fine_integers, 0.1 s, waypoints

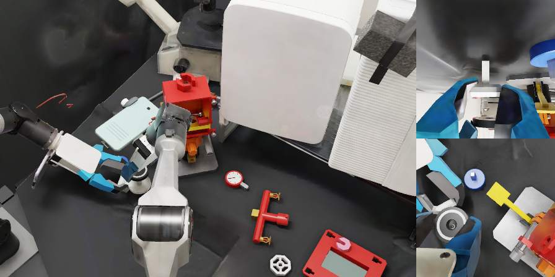R 318 60 102, 6 48 -88, 99 -13 0, 53. L 296 95 48, 29 -73 -62, 92 39 -2, 32. Camera -191 -482 1119, 53 34 -78, 54 -84 0
31809,6016,10187,-20785,-18186,-5257,5277,29567,9535,4765,12774,19448,-6392,3160

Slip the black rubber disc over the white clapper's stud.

31466,6194,9638,-20908,-18080,-4532,1223,29580,9552,4768,12793,19457,-6337,0
